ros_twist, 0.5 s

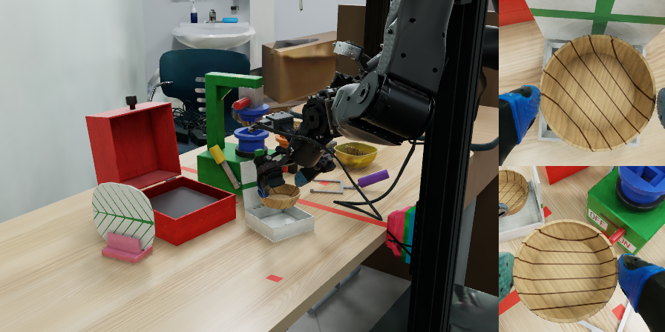R 259 -65 185, 48 66 -57, 80 -60 -1, 64. L 254 117 80, 55 -17 -82, -29 -96 0, 77. Camera -266 912 470, 56 -75 -34, -80 -60 -1

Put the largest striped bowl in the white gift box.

right_twist: {linear: {x: 0.000, y: 0.000, z: 0.000}, angular: {x: 0.00, y: 0.00, z: 0.00}}
right_gripper: {position: 0.057}
left_twist: {linear: {x: -0.003, y: 0.003, z: -0.032}, angular: {x: -0.04, y: 0.00, z: -0.01}}
left_gripper: {position: 0.071}
